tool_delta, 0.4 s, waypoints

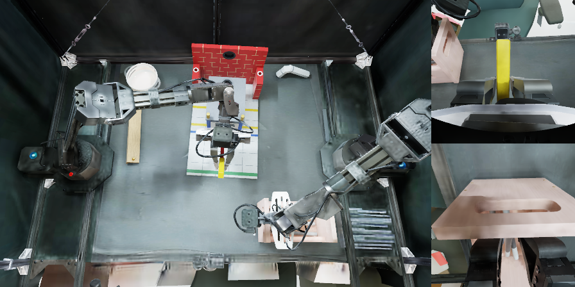R 194 884 52, -1 100 0, 2 0 100, 12. L 25 795 203, -6 63 -78, -100 0 7, 16. Camera 965, 1 95 33, 100 -1 0

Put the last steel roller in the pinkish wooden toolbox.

R499502504500499500514 L515500512499499501484
